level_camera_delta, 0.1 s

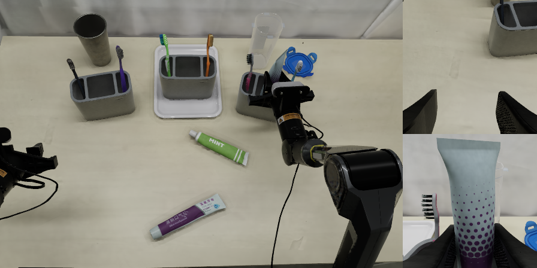R 221 734 510, -14 13 98, 99 6 13, 31. L -333 683 276, -6 69 72, 100 0 9, 50. Camera 879, 4 90 42, 100 -5 0

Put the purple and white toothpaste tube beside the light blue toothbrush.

R500500500500500500469 L500502500499500500501
